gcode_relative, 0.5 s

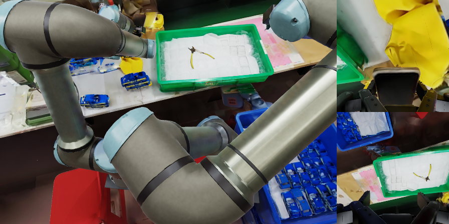R 371 -286 428, 48 -1 -88, 2 100 -1, 88. L 685 285 136, 65 -8 -75, 12 99 0, 75. Camera -194 -17 873, 48 10 -87, 10 -99 -5

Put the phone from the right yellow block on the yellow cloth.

T2 G91 G1 X-195.9 Y101.4 Z-33.0 A-0.1 B1.0 C1.4 S34.9
